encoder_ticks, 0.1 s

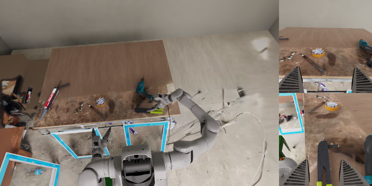R joints -4 -63 -59 -92 34 -18 56, 535 -132 96, 14 69 -71, 98 -20 0, 73. L joints 126 -16 -6 -163 5 18 -19, 335 252 189, 92 -2 -39, -2 -100 1, 119. Camera -148 -10 1418, 53 -4 -85, -10 -100 -2
1999,1327,1378,999,2438,1848,2690,73,3483,1861,1982,199,2110,2249,1829,119

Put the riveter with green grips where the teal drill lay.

1997,1319,1380,998,2441,1851,2693,74,3483,1861,1982,199,2110,2249,1829,119
